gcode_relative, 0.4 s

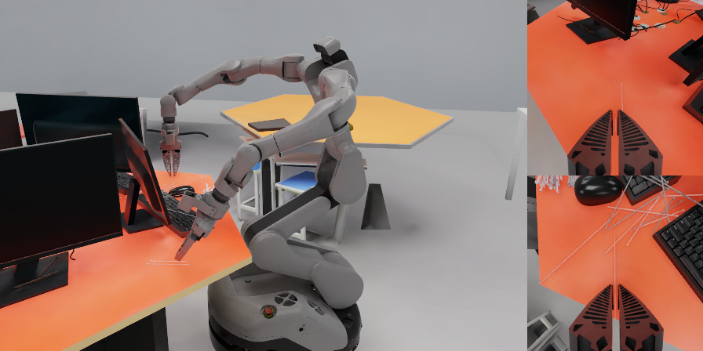R 426 -418 16, 2 15 -99, 99 -11 0, 11. L 493 415 35, 52 -16 -84, -30 -95 0, 11. Base. Camera 621 1833 814, -26 -90 -34, -96 27 0

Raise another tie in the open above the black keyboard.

T1 G91 G1 X-2.2 Y1.3 Z0.6 A0.1 B0.3 C0.2 S0.0
T2 G91 G1 X0.0 Y0.0 Z0.0 A0.0 B0.0 C0.0 S12.1
